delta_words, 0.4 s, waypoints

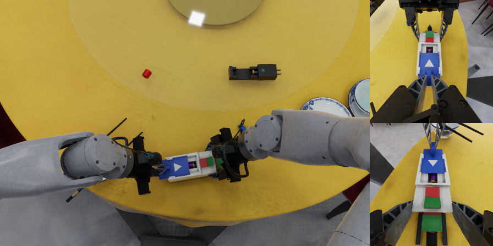R 67 909 184, -58 81 -9, -16 0 99, 62. L -62 879 164, 54 84 9, 16 0 -99, 9. Camera 940, 0 95 31, 100 0 0

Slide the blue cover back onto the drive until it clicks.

R right 0 tipaway 0 close 12 L right 10 down 1 away 1 tipaway 0 close 9
